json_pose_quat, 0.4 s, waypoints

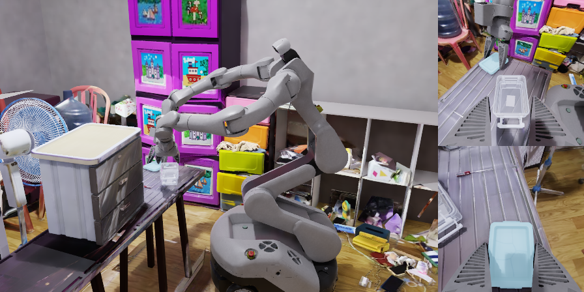R 642 -192 16, 24 34 -91, 81 -58 -1, 95. L 546 29 129, 4 -67 -74, -100 -7 0, 86. Base. Camera 329 1826 862, -2 -94 -34, -100 2 0
{"right": {"position": [0.642, -0.192, 0.016], "rotation": [0.101, -0.869, -0.445, -0.189], "gripper": 0.095}, "left": {"position": [0.546, 0.029, 0.129], "rotation": [0.246, 0.682, -0.638, 0.262], "gripper": 0.086}, "base": [0.000, 0.000, 0.000]}

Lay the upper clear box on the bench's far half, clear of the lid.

{"right": {"position": [0.642, -0.193, 0.014], "rotation": [0.099, -0.869, -0.445, -0.191], "gripper": 0.115}, "left": {"position": [0.516, 0.005, 0.116], "rotation": [0.217, 0.696, -0.646, 0.226], "gripper": 0.070}}
